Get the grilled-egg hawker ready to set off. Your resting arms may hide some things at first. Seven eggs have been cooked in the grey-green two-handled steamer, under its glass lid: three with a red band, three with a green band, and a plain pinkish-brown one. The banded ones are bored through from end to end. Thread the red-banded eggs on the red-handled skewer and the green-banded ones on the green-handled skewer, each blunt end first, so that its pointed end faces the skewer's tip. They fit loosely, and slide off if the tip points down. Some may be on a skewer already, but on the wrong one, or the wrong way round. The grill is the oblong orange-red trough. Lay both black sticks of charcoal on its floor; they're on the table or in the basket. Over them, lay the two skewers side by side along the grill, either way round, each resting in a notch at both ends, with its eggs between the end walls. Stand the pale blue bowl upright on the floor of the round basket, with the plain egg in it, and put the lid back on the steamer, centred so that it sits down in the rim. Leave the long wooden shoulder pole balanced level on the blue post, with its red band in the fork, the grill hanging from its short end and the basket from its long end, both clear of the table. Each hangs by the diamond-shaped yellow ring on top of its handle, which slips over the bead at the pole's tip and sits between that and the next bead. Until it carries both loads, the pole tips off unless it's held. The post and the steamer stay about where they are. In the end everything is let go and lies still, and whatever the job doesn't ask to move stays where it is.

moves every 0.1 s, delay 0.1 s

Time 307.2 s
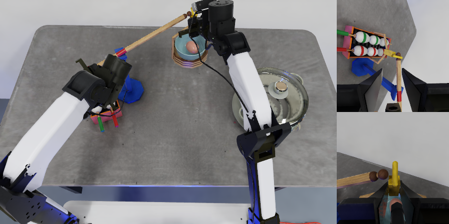C564 R520643406465545582592500539018 L445652349460568561452427549036

R499487503505500501490
R499483503506500502490
R499483503506500502490
R499485503505499502490
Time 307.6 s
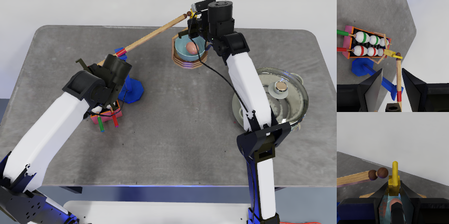C564 R520643407465546582592500539018 L445652349460568561452427549036

R499484503505499502490
R500485503505500501490
R500489503505500501490
R500490503504500501490
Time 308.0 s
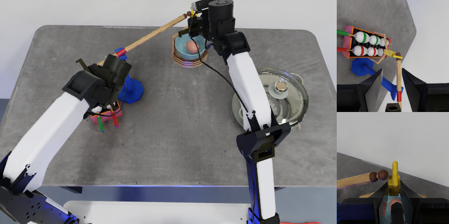C564 R520643407465545582592500539018 L445652349460568561452427549036

R499487503505500502490
R500484503506500502490
R500485503506500502490
R500483503506500502490
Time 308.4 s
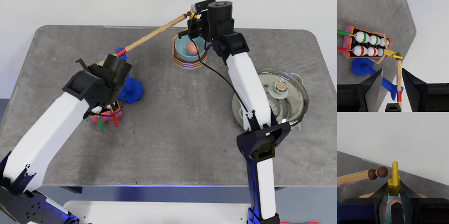C564 R520644406465546581592500539018 L445652349460568561452427549036

R500481503506500502490
R500481503506500502490
R500484503505500502490
R500488503505500501490
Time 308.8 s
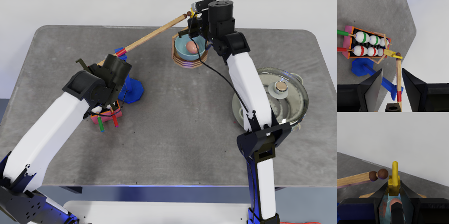C564 R520642406465545582592500539018 L445652349460568561452427549036

R500488503505500501490
R499487503505500501490
R499484503506500502490
R499485503505499502490
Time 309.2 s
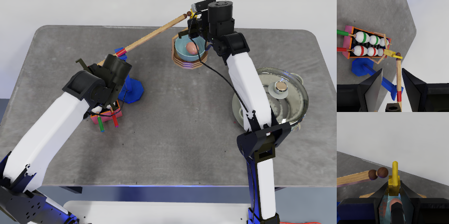C564 R520643406465546582592500539018 L445652349460568561452427549036

R499485503505499502490
R500485503505500501490
R500488503505500501490
R500488504505500501490
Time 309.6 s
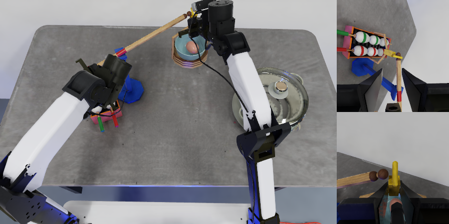C564 R520642406465545582592500539018 L445652349460568561452427549036

R500487503505500502490
R500485503506500502490
R500485503505500501490
R500483503506500502490
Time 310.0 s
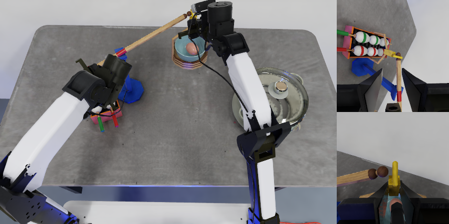C564 R520644406465546582592500539018 L445652349460568561452427549036

R500484503506500502490
R499487503505500501490
R500484503506500502490
R499485503505499502490
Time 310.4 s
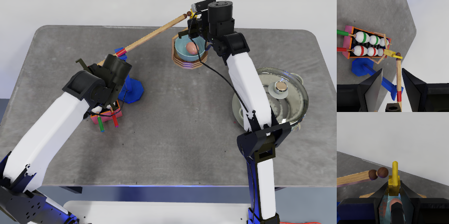C564 R520643406465545582592500539018 L445652349460568561452427549036

R499485503505499501490
R500485503505500501490
R500488503505500501490
R500490504504500501490
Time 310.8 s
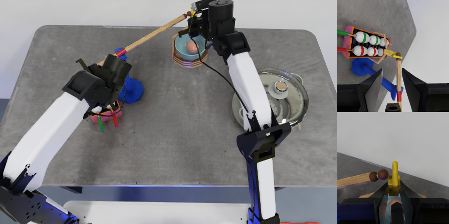C564 R520642406465545582592500539018 L445652349460568561452427549036

R499488503505500502490
R500486503506500502490
R500485503506500502490
R500481503506500502490
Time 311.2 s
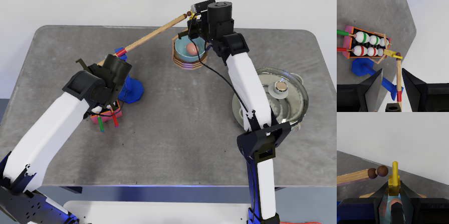C564 R520645406465546581592500539018 L445652349460568561452427549036

R500480503506500502490
R500483503506500502490
R500489504505500501490
R500488503504500501490
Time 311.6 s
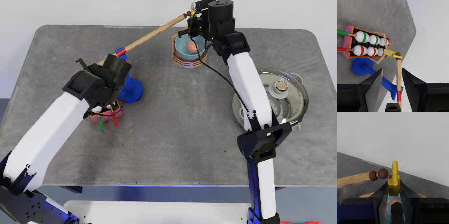C564 R520643406465546582592500539018 L445652349460568561452427549036

R500485503505500502490
R499487503505500502490
R499488504505500501490
R500484503506500501490
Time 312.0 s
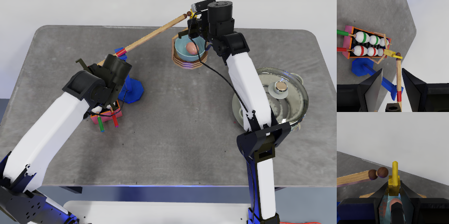C564 R520643406465546582592500539018 L445652349460568561452427549036

R499485503506499502490
R499486503505499502490
R500483503506500502490
R500483503506500502490
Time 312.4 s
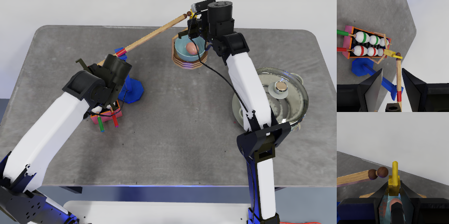C564 R520643406465546582592500539018 L445652349460568561452427549036

R500486503505500501490
R500484503505500501490
R500485503505500501490
R499489503505500501490
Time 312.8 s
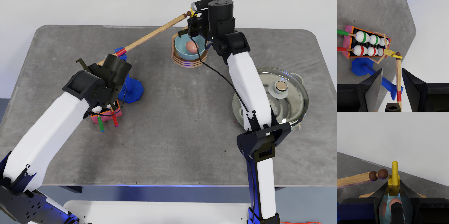C564 R520642406465545582592500539018 L445652349460568561452427549036

R499490503504500501490
R499487503505499502490
R499484503506499502490
R500485503506500502490
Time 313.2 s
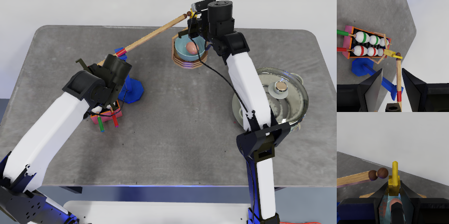C564 R520643407465546582592500539018 L445652349460568561452427549036

R500483503506500502490
R500482503506500502490
R500482503506500502490
R500484503506500501490
